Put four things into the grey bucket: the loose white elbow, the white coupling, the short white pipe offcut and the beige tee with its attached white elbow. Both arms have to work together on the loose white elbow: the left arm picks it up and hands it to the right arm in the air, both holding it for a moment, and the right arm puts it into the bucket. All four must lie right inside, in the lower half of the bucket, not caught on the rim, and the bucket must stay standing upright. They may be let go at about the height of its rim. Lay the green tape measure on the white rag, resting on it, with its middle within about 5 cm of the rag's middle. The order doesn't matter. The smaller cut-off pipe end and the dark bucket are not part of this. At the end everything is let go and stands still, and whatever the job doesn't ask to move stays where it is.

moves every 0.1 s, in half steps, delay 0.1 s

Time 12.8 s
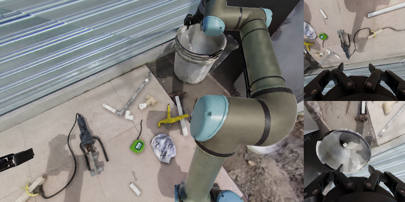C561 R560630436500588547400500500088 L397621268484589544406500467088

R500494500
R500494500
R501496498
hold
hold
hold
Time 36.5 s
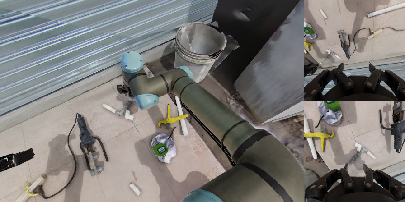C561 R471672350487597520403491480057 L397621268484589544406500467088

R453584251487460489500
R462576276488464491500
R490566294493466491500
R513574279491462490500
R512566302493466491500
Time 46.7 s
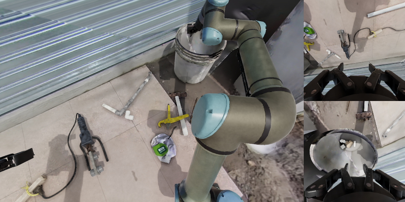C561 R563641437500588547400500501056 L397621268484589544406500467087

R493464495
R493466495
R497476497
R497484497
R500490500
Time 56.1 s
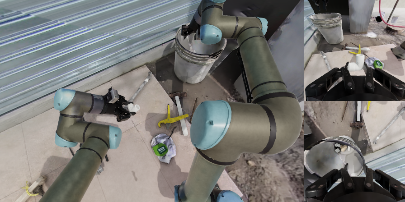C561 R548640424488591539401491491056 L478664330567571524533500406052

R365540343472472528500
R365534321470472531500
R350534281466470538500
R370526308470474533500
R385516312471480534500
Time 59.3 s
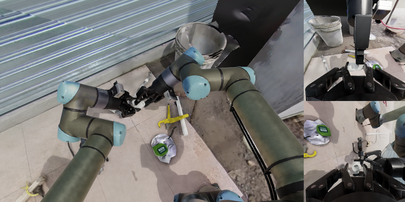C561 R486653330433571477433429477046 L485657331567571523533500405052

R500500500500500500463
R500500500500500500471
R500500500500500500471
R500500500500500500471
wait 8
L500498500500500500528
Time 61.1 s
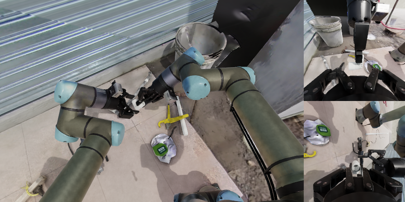C561 R486652330433571477433429477029 L483655330567571523533500405080

L483482495
L484484496
L485486494
L483484493
L485484494
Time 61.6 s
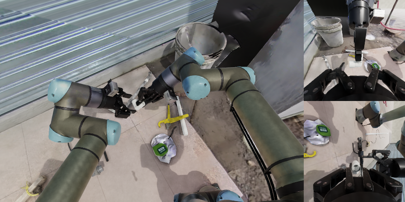C561 R486652330433571477433429477029 L480652330567571523532500405080

L493492497
hold
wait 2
R509500516503500497490
R529500561510502487490
R561498628521508474490
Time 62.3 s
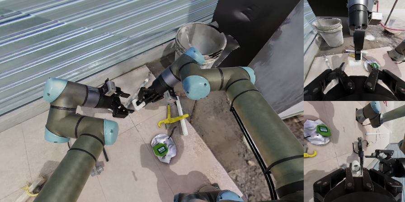C561 R487653331434572478432430476029 L478650329567571523533500405080

R595494693532516463490
R629484739539524455490
R659470772544530449490
R608474678529522466490
R620466679530526467490
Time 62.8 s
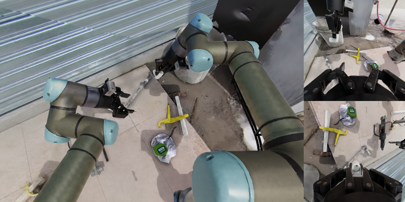C561 R512649378459591508411462474029 L478650329567571523533500405080

R643450693536532465490
R626454671532528469490
R620452642527528474490
R622446632529530475490
R644432652534534473490
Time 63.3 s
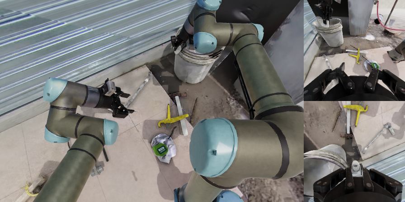C561 R539640414485592535401489488029 L478650329567571523533500405080

R591456590522522483490
R540480540509510493490
R509494510
hold
hold
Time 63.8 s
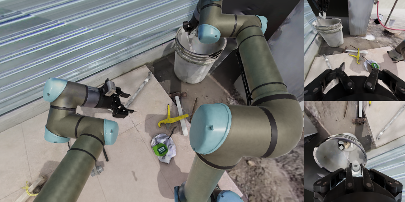C561 R554632429500588548400500501029 L478650329567571523533500405080

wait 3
R523542524
R565618563
R584652575
R558602544
R519532512
hold
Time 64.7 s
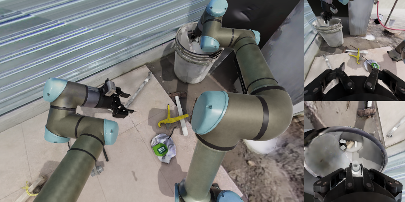C561 R565652440500588548400500501029 L478650329567571523533500405080

hold
hold
R501490498500500500540
R501478498500500500540
R500464500500500500540
R502458501500500500540
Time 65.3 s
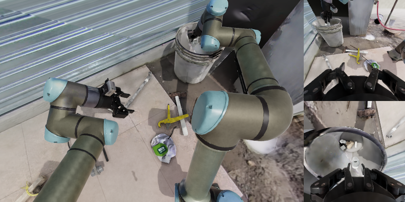C561 R565651440500588548400500501046 L478650329567571523533500405080

R502460501500500500535
R500462500500500500522
R500462500502500501508
R500460500
R500472500
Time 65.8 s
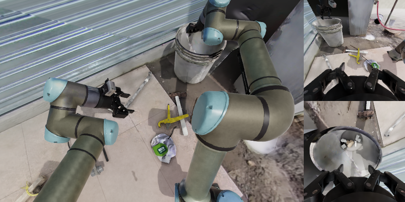C561 R565643440500588547400500501088 L478650329567571523533500405080

R502484501
R501494498
R501494498
R500496500
hold
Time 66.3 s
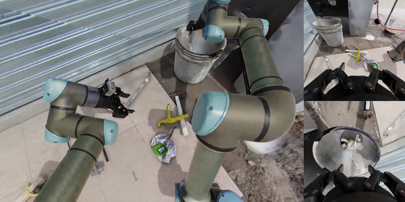C561 R566640440500588548400500501088 L478650329567571523533500405080

hold
hold
hold
hold
hold
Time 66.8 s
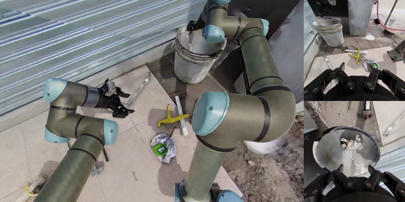C561 R566640440500588548400500501088 L478650329567571523533500405080

hold
hold
hold
hold
hold
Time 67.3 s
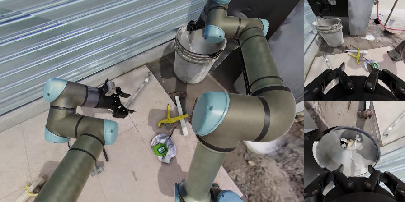C561 R566640440500588548400500501088 L478650329567571523533500405080

hold
hold
hold
hold
hold
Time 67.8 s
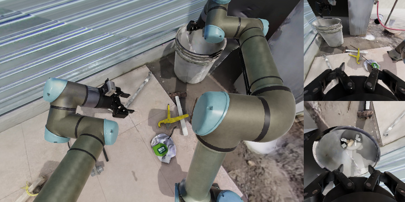C561 R566640440500588548400500501088 L478650329567571523533500405080

done
